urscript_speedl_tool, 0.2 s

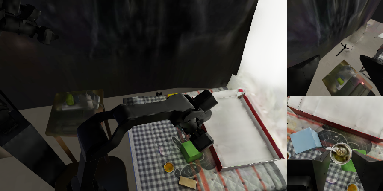R 187 671 375, 34 92 20, 49 0 -87, 37. L -400 477 740, 45 63 63, 81 0 -58, 86. Camera 769, 0 77 64, 100 0 0

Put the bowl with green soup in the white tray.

speedl(in_tool([0.190, 0.115, 0.085, -0.07, 0.04, 0.14]), a=5) # right
rq_move(178) # right
speedl(in_tool([0.000, 0.000, 0.000, 0.00, 0.00, 0.00]), a=5) # left
rq_move(0) # left
